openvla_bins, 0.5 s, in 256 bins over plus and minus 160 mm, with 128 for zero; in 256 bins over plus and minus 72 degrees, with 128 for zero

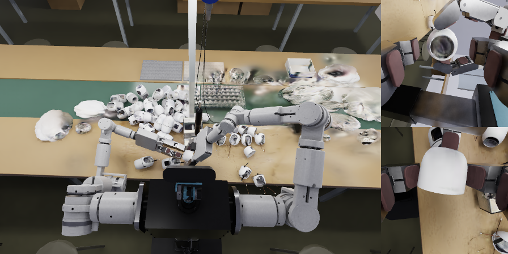R -19 178 1368, -41 40 82, 14 -86 49, 50. L -50 151 1347, 94 35 4, 21 -46 -86, 102. Camera 1415, 2 -52 -85

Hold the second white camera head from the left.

124 125 128 128 128 128 76 128 128 128 128 128 128 253
